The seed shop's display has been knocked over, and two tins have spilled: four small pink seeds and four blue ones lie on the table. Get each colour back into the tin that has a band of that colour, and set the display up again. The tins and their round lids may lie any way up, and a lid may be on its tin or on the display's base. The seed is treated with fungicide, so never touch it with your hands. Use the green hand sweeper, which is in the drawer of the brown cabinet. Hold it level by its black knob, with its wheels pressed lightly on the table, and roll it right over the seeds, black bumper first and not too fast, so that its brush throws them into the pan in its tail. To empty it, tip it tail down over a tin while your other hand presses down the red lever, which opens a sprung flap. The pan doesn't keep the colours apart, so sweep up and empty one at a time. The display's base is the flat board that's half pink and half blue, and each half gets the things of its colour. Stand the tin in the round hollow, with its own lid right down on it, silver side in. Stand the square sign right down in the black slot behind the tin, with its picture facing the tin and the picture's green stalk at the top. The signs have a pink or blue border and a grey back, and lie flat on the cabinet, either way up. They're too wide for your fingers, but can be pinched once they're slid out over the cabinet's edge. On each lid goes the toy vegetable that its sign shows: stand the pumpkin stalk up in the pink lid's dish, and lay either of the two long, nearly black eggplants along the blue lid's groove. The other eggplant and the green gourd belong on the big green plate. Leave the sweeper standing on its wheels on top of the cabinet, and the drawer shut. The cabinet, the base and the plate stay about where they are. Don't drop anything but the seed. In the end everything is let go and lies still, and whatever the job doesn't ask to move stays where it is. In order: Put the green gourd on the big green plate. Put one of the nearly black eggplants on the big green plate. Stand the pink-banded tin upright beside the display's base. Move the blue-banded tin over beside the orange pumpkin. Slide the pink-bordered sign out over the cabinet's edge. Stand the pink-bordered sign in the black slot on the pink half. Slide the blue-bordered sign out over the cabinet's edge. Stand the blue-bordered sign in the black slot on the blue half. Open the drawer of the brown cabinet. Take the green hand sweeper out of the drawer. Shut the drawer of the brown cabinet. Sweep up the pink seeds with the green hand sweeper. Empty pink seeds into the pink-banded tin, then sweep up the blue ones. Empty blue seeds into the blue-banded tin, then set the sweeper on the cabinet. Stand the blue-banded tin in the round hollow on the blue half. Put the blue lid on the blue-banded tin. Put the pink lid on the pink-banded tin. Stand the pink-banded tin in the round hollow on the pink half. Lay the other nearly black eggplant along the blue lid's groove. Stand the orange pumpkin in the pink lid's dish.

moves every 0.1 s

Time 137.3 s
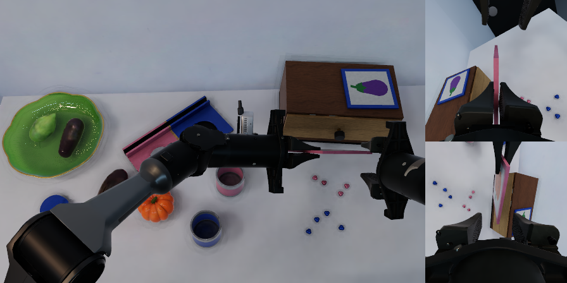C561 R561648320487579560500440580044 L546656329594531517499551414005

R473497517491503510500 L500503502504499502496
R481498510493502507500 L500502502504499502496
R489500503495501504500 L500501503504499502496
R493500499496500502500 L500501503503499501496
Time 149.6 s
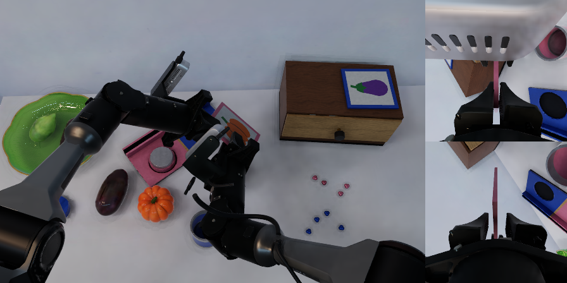C561 R507667345505535594439575475025 L501667349576562521443578475005

hold
hold
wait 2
R500498494
R499496488
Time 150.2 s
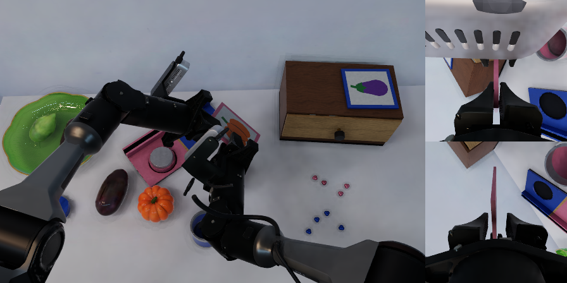C561 R506668344505535593439575475025 L501667349576562520443578474005

R499492478
R501487471500501500500
R503486475
R504488482
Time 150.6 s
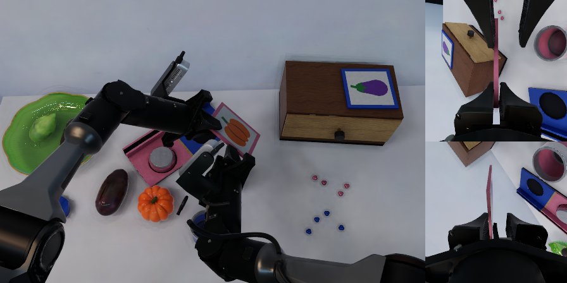C561 R504665336503536593440575473025 L501667349576562520443578475005

R505492490
R507494496
R507495498
R506496499
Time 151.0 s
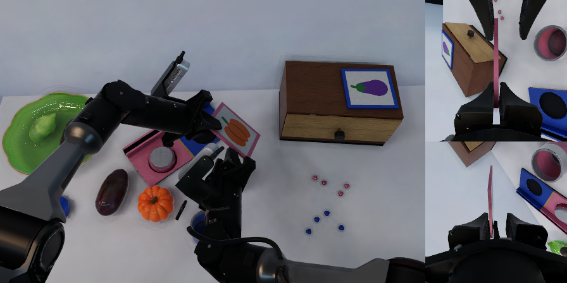C561 R504665334503536593440575473026 L501667349576562520443578475005

R506496499
R506495499
R505496500
R503498500
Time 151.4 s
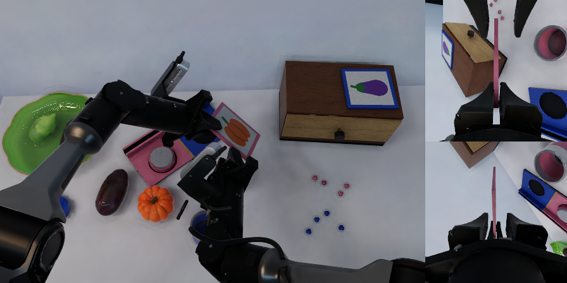C561 R506664334505535593439575475025 L501667349576562520443578475005

hold
hold
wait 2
R504499498497501503500 L493502502503501501496
R508498495495502506500 L487503504507503502496
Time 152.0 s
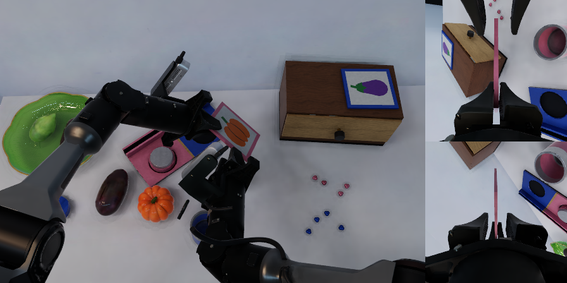C561 R507663334505536593438574474026 L500668349575562521442578477005

R518498488490505514500 L471506509515508506496
R526498482486508521500 L459508513522512509496
R537500477482512529500 L447510517529516513496
R543502474479514533500 L439513519534519515496
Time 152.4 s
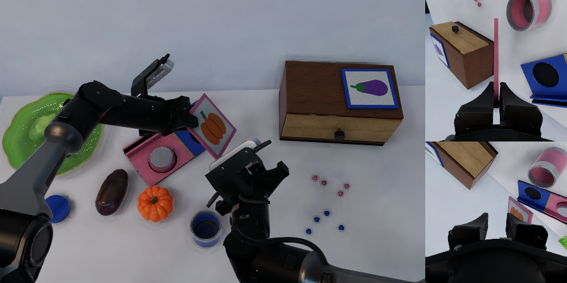C561 R518661328506552585420554473026 L486671354572565526432573506005

R548505474480517535500 L437514518535521518496
R548506474481519535500 L436514518536521519496
R549507475483522535500 L440513516535521520496
R549507476485524534500 L442513515534521521496
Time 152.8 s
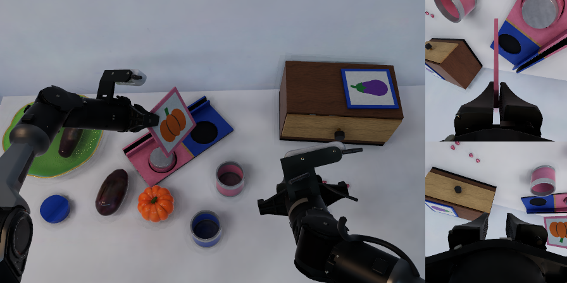C561 R539663319503571570402515490026 L465676359565568534426547549005

R547507477489526533500 L450513514532520521496
R547507477491527532500 L457513512530520521496
R546506478495529531500 L470515508523517518496
R545505479498531530500 L480516506517515515496
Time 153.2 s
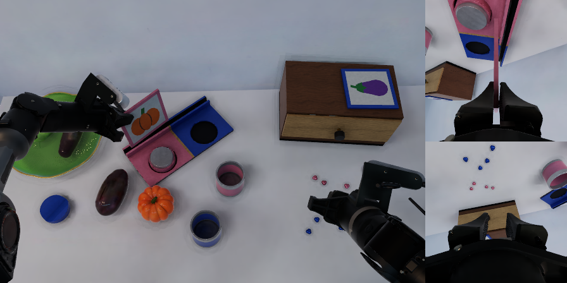C561 R558666310500579561405481525026 L451679363558570542435509575005

R544504480501532528500 L489517503509508508496
R544503481503534527500 L494518502504504504496
R541502482506533523500 L497514501
R539501484508532520500 L498509501
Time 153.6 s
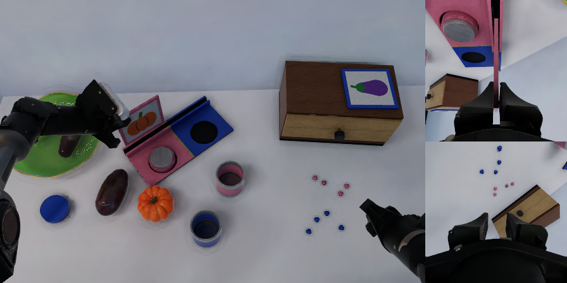C561 R574669301503580560432457560026 L449682364556571543441499580005

R533500488509528515500 L498506500499498499496
R527499491509524511500 L498506500498497498496
R518497496508516507500 L498505500498497498496
R513497500507511505500 L498505500498498498496
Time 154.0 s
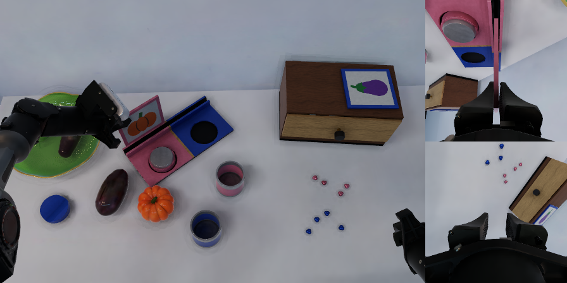C561 R583670295509577563455446572026 L449683364556571543440500580005

R507496504506506502500 L498504500
R504495506505502500500 L499503500
R503495506504501500500 L500502500
R502494507504500499500
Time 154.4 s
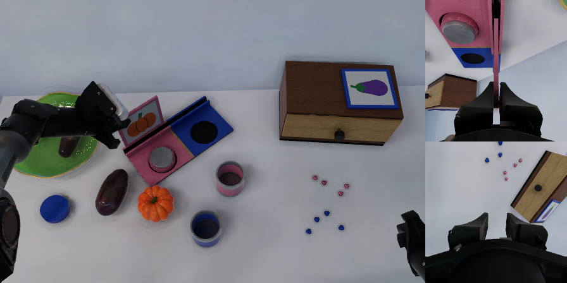C561 R583670295510576564459444572026 L449684364556571543439501579005

R501495507504500499500
R501495507504500499500
R502496505
R501498503
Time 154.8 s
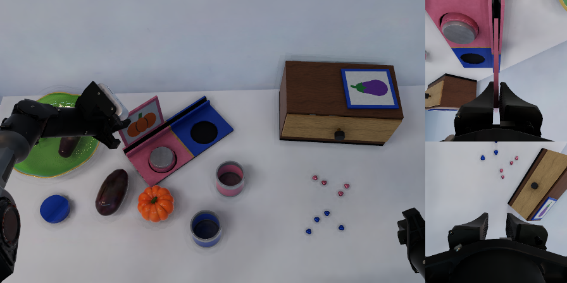C561 R584669296510574567459442571026 L449684364557571543439501579005

hold
hold
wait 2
L502503499
L503506499500500501496
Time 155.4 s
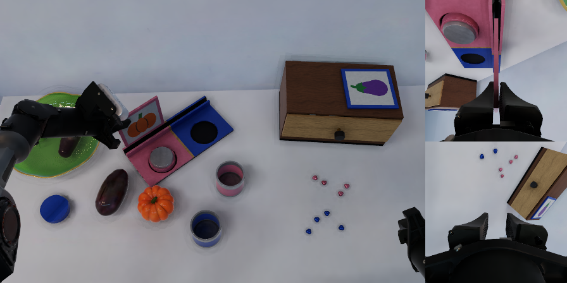C561 R584669296511573567459442570026 L449684364556571543439501579005

L502508500
L502509500
L502510500
L503511500
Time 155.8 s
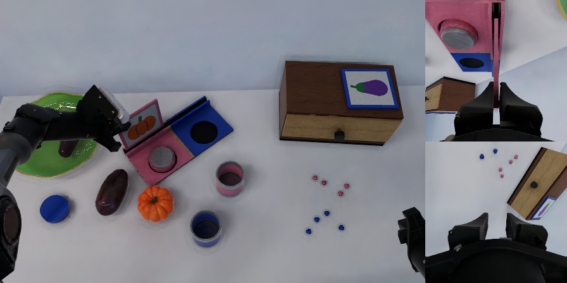C561 R584669296511573567459442570026 L448687364556571543438501578005

L503512500
L503513500
L503512500
L502510500
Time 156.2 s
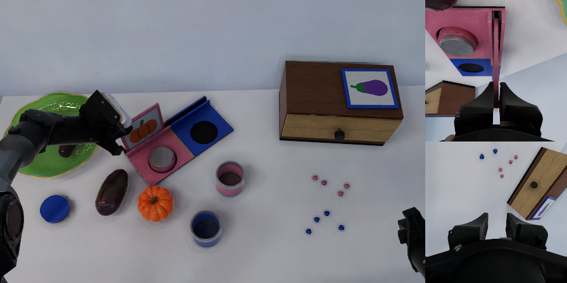C561 R584669296511573567459442570026 L448691364556571543438501578005

L502506500
L502503500
L502501500
L502501500
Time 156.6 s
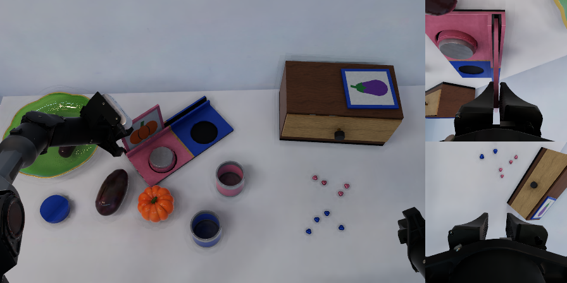C561 R584669296511573567459442570026 L449692364556571543438501579005

L502500499
L502500499
L502500500
L502500499
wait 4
R501499506498501502500 L501500499499500500534
R501497513496502503500 L501500499499500500534
R502493532494503505500 L496495498500500500523
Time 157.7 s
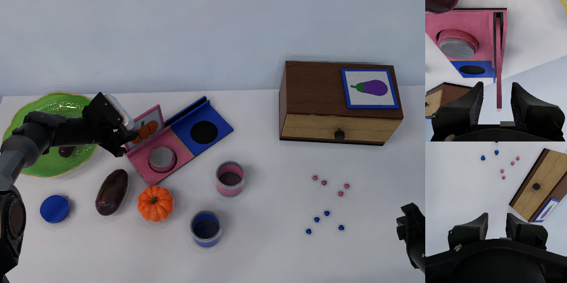C561 R584670299510577563460445573026 L450692364556571543439501579035

R503489548493505507500 L491489496500499500505
R504489564492507508493 L488481493
R504489573493508509493 L485475490
R504490577494509509490 L484473487499500501500
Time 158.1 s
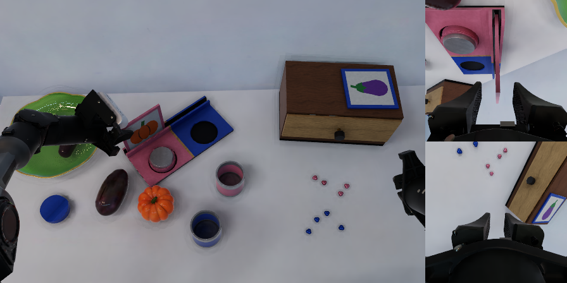C561 R585668319508584553470451582018 L447687362555571544438500579038

R504492578495509509493 L484473485499499502500
R503494576497509509491 L481476473499497508500
R503496574498509509494 L477478462500494515500
R503498573499509509495 L473482448500493520500
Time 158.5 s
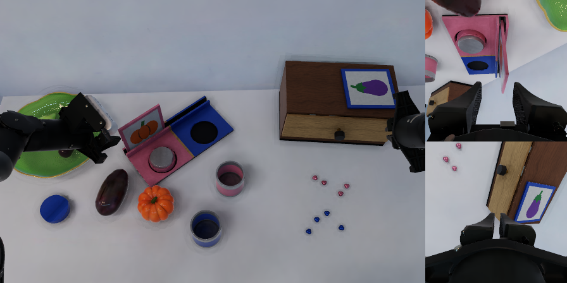C561 R586667347506587549483452586006 L442679351547577544437494577038

R503498573500509508500 L469484440501492523500
R503500573502508508496 L468488436503493523500
R503502572503508508500 L468490434503493522500
R502506568504508507500 L468491433505494522500
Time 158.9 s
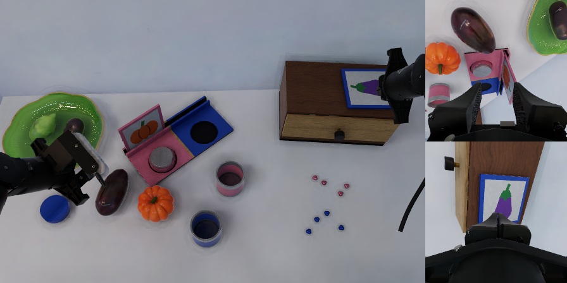C561 R587670373505586551494449586000 L432674328523585548436477573038

R502509565505508507500 L469492433507493522500
R501511553504506506500 L470493437509493521500
R501510543504504505500 L471494441510493519500
R501510532502502503500 L474494452509494516500
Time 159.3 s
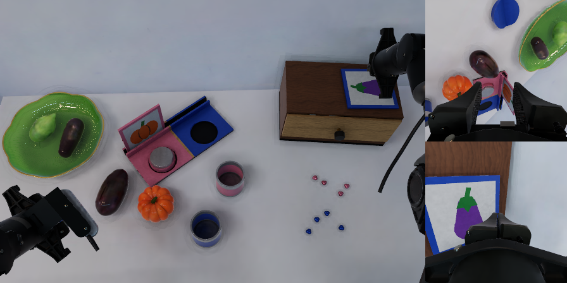C561 R588676392504583555502445583000 L424672306501583556440456567038

R500510527 L478495460509494513500
R500507518 L484497472506495509500
R499503511 L488498481504496507500
R499498504 L492498491502498504500
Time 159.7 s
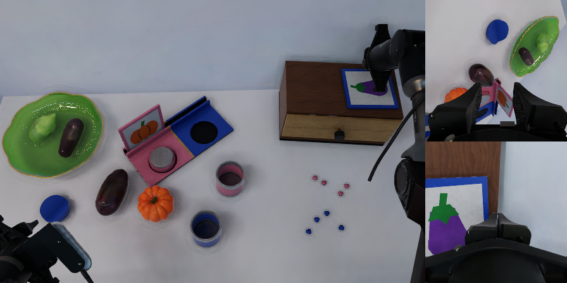C561 R588680399504583555503445583000 L420670297490578562443444561038

R498495500 L495499496
R498494498 L497499499
R498493498 L497498500
R498494498 L497498500
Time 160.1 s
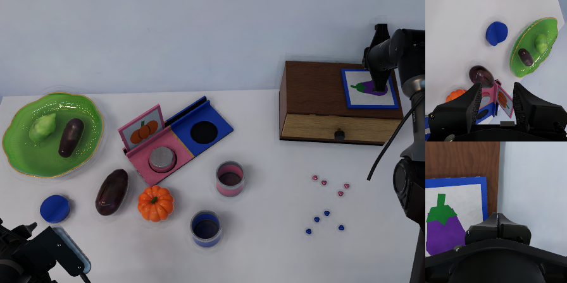C561 R588681399503583555503445583000 L419670296489577562444444561038

R498493498 L497498500
R498494499 L499498500
R499494499
R499495500
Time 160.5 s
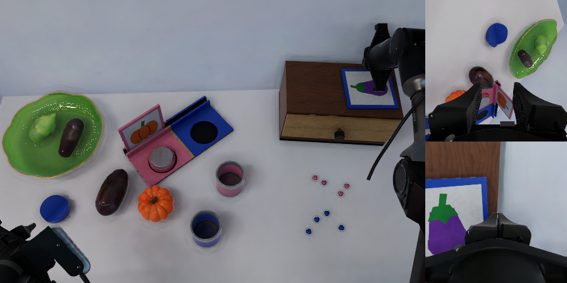C561 R588680399503584555503445584000 L419670296489578562443444560038

R500496500 L499498500
R500497500 L499498501
L499498501
hold
